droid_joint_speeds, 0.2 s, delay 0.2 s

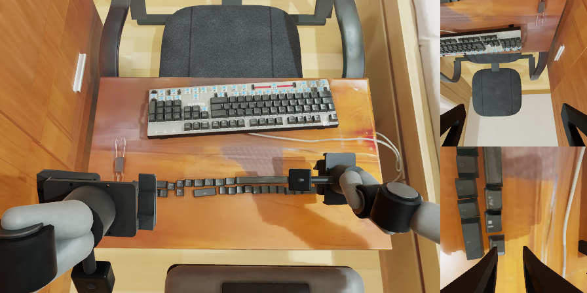R joints -33 58 -70 -122 -9 41 -24, 381 -107 38, 34 26 -90, 93 1 35, 23. L joints 46 78 109 -142 22 -68 -92, 277 247 350, 57 1 -82, 2 100 2, 89. Camera 148 95 852, 34 2 -94, 2 -100 -1

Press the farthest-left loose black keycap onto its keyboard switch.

[0.00, -0.01, 0.00, 0.01, 0.00, 0.00, -0.01, 0.74, 0.00, 0.00, 0.00, 0.00, 0.00, 0.00, 0.00, 0.01]
